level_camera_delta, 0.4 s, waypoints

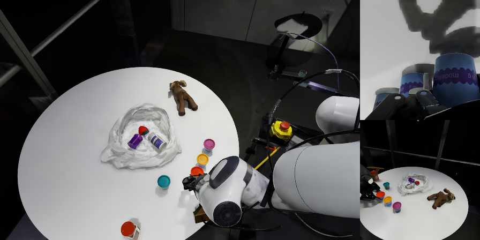R 69 819 332, -13 79 60, -98 -1 -20, 46. Camera 860, 0 80 60, 100 0 0

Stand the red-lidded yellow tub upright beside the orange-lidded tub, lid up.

R496501499501500499460
